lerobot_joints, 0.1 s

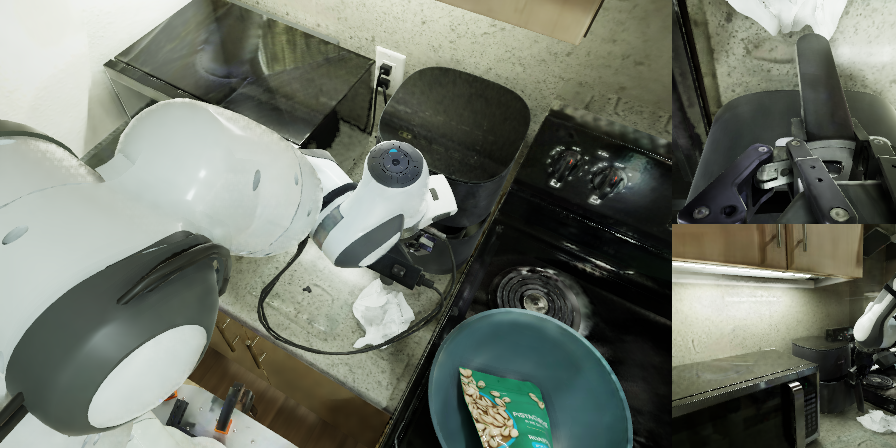R joints -15 3 0 -144 10 163 -21, 514 -137 139, 28 -2 -96, 4 100 -1, 34. Camera 62 -237 900, 48 25 -84, 46 -89 0
{"j1.pos": -14.6, "j2.pos": 3.3, "j3.pos": -0.2, "j4.pos": -144.1, "j5.pos": 10.4, "j6.pos": 162.8, "j7.pos": -21.0, "grip.pos": 39}

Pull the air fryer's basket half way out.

{"j1.pos": -15.7, "j2.pos": -4.6, "j3.pos": -0.7, "j4.pos": -153.6, "j5.pos": 11.1, "j6.pos": 162.9, "j7.pos": -23.4, "grip.pos": 0}
